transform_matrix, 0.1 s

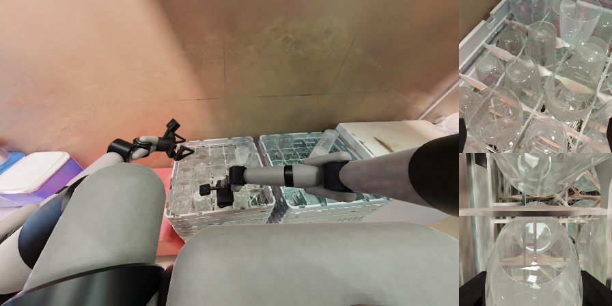R 382 97 769, -3 26 -96, 99 10 0, 57. L 547 243 968, 47 -70 -53, -83 -56 0, 89. Base. Camera 64 61 1410, 70 -1 -71, -2 -100 0
right matrix: -0.099 0.995 -0.028 0.382 0.959 0.103 0.264 0.097 0.265 -0.001 -0.964 0.769; gripper: 0.057
left matrix: 0.297 -0.830 0.473 0.547 -0.442 -0.558 -0.702 0.243 0.847 0.000 -0.532 0.968; gripper: 0.089
base: 0.000 0.000 0.000

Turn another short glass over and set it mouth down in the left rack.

right matrix: -0.099 0.995 -0.028 0.382 0.959 0.103 0.264 0.096 0.265 -0.001 -0.964 0.763; gripper: 0.016
left matrix: 0.296 -0.830 0.472 0.547 -0.441 -0.557 -0.703 0.243 0.847 0.000 -0.531 0.968; gripper: 0.090
base: 0.000 0.000 -0.001
